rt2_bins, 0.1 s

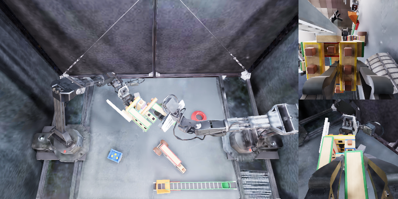R 111 0 279, 57 72 -40, 79 -61 2, 31. L 162 122 133, -80 -59 -13, 9 9 -99, 31. Camera -188 18 1056, 40 2 -92, 0 -100 -2

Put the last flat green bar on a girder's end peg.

0 133 136 128 128 126 126 255 128 128 128 128 128 128 255
